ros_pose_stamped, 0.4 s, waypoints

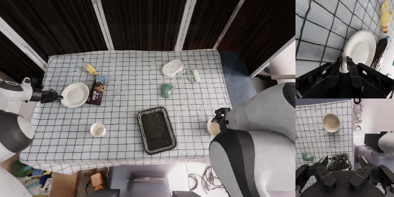R 334 -254 317, 2 1 -100, -100 1 -2, 85. L 591 549 29, 23 -53 -82, 31 -76 57, 12. Camera 226 -11 854, 41 1 -91, 2 -100 0
right_pose: {position: {x: 0.3340, y: -0.2539, z: 0.3168}, orientation: {x: -0.703, y: 0.711, z: -0.003, w: 0.012}}
right_gripper: {position: 0.0849}
left_pose: {position: {x: 0.5913, y: 0.5491, z: 0.0286}, orientation: {x: 0.935, y: 0.187, z: 0.062, w: 0.294}}
left_gripper: {position: 0.0117}

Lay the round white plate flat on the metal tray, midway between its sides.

right_pose: {position: {x: 0.3358, y: -0.2555, z: 0.3147}, orientation: {x: -0.703, y: 0.711, z: -0.003, w: 0.012}}
left_pose: {position: {x: 0.5877, y: 0.5479, z: 0.0310}, orientation: {x: 0.936, y: 0.186, z: 0.058, w: 0.294}}
left_gripper: {position: 0.0000}
